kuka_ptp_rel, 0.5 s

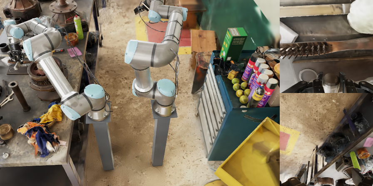R joints 72 -110 109 -123 -60 -35, 518 -108 435, 61 33 -72, -45 89 2, 88. L joints 127 -37 51 -91 -77 -135, 492 833 60, -30 5 -95, -16 -99 0, 35. Camera -1021 39 1317, 67 -6 -74, -9 -100 1

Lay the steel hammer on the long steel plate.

L: PTP_REL {A1 0.02, A2 0.46, A3 0.43, A4 -0.91, A5 0.00, A6 0.01}
L: GRIP(0.1)
